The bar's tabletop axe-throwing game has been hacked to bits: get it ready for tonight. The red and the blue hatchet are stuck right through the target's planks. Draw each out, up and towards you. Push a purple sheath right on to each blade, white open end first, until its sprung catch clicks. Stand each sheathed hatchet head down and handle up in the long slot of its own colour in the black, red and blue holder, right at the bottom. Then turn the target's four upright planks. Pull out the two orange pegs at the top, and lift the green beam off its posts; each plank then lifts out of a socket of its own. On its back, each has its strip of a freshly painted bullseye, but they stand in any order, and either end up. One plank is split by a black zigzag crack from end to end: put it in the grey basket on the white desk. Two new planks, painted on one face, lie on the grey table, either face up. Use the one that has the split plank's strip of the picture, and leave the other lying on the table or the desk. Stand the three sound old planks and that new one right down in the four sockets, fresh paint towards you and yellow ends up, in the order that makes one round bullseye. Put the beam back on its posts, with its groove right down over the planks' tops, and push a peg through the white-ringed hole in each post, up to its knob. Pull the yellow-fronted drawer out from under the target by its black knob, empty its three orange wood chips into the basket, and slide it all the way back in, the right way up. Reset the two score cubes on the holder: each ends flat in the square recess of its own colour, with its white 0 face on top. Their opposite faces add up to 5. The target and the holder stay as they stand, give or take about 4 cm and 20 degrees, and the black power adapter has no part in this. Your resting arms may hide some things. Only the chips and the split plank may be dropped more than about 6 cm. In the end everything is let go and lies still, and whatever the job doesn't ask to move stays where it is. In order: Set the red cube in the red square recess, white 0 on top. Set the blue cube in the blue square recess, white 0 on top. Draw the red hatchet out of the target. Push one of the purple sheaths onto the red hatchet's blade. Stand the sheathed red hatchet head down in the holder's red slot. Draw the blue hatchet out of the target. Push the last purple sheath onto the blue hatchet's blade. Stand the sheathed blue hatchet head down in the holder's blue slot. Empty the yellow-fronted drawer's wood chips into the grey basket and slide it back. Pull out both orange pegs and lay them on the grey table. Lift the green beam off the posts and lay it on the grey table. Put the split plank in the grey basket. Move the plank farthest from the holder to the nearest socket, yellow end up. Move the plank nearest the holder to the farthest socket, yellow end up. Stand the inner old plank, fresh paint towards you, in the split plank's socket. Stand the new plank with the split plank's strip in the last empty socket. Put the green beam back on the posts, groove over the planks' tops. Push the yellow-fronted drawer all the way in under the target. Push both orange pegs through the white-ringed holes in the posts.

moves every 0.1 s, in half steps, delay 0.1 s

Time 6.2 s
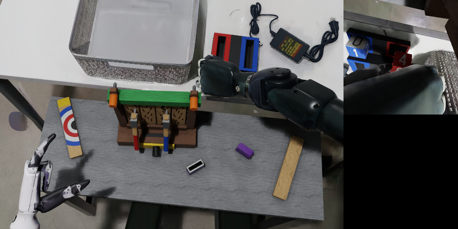C570 R533705353503590544400506495030e593644286 L458681296583495555452446569095e429700195

R536472484479518529490e541472487
R541464487482522536490
R543458487483526542490
R556470483483530542490
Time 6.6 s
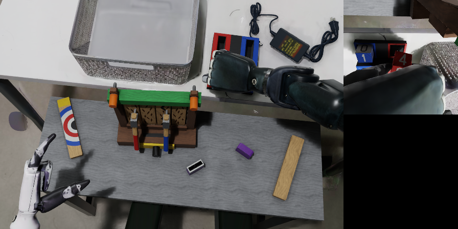C570 R536697350483593532402480509030e602641282 L458681296583495555452446569095e429700195

R568490476481534541490
R575504473481538541490e581522450
R581518468480542539490e578528445
R576536459480544533490
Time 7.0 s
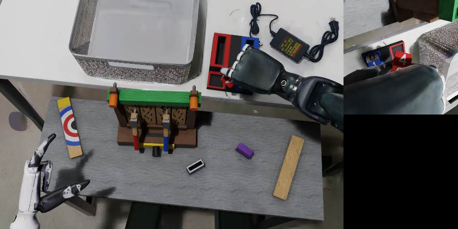C570 R546694345462589527418455535030e614646275 L458681296583495555452446569095e429700195

R566552448475546531490
R549572434473542529490
R534584428471538526490
R514580428473532523490
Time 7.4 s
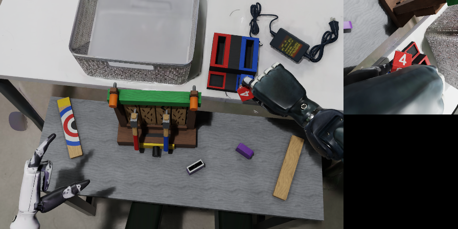C570 R553703336451583527444447563030e623655266 L458681296583495555452446569095e429700195

R498568432476526521490e515580454
R492548449484516516490e508588449
R495546458487510512490
R497548460487510510490
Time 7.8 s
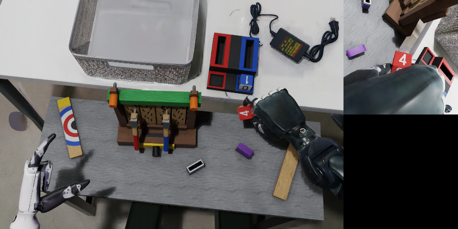C570 R552708329445579527459446574030e625669257 L458681296583495555452446569095e429700195

R495548458485510510490
R488554451482512514490
R484554448482514516490e452624417
R472556437479520525490e423644396
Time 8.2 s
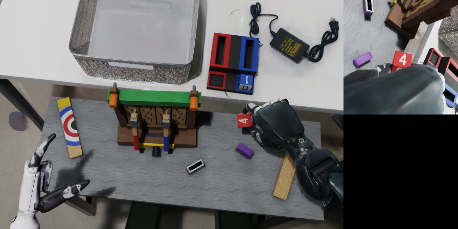C570 R553710325443577529470447579030e619688245 L458681296583495555452446569095e429700195

R461564424474524533490
R452564419474526539490
R453554423476528539490
R460546432479530541490
